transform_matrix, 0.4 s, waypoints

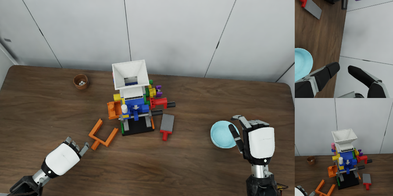R 404 -315 249, 75 37 -56, 54 15 83, 13, tips 0 140 178, -6 170 174, -16 123 108, -30 128 112, -51 130 118. L 309 219 109, 55 -5 -83, 37 -88 30, 41, tips 49 130 169, 46 190 164, 39 129 100, 54 131 101, 76 130 103. Camera 102 -56 1005, 44 4 -90, 8 -100 0
right matrix: -0.384 0.545 0.745 0.404 0.919 0.149 0.365 -0.315 0.088 0.825 -0.558 0.249; gripper: 0.013; thumb: 0.000 0.140 0.178; index: -0.006 0.170 0.174; middle: -0.016 0.123 0.108; ring: -0.030 0.128 0.112; little: -0.051 0.130 0.118
left matrix: 0.746 0.370 0.554 0.309 0.474 -0.879 -0.051 0.219 0.468 0.301 -0.831 0.109; gripper: 0.041; thumb: 0.049 0.130 0.169; index: 0.046 0.190 0.164; middle: 0.039 0.129 0.100; ring: 0.054 0.131 0.101; little: 0.076 0.130 0.103

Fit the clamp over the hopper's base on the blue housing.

right matrix: -0.383 0.544 0.747 0.404 0.920 0.158 0.358 -0.315 0.077 0.824 -0.561 0.249; gripper: 0.019; thumb: 0.001 0.141 0.178; index: -0.005 0.168 0.174
left matrix: 0.709 0.140 0.691 0.293 0.310 -0.942 -0.128 0.208 0.633 0.305 -0.712 0.099; gripper: 0.038
